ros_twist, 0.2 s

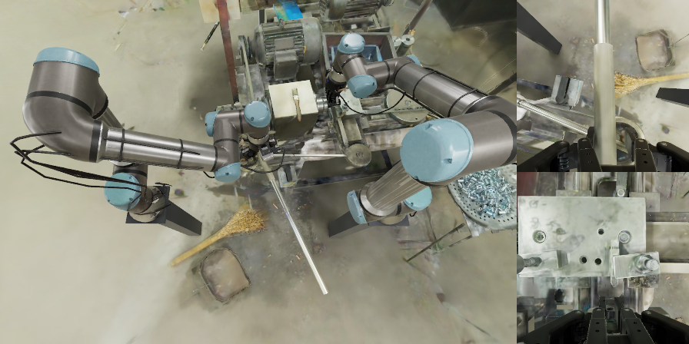R 414 -264 924, -1 0 -100, -99 -16 1, 14. L 182 29 900, 0 0 -100, -38 92 0, 41. Camera -237 12 1846, 34 2 -94, 1 -100 -2

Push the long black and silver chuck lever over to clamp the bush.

right_twist: {linear: {x: 0.000, y: 0.000, z: 0.000}, angular: {x: 0.00, y: 0.00, z: 0.00}}
right_gripper: {position: 0.000}
left_twist: {linear: {x: -0.011, y: 0.034, z: 0.000}, angular: {x: 0.01, y: 0.00, z: -0.13}}
left_gripper: {position: 0.040}
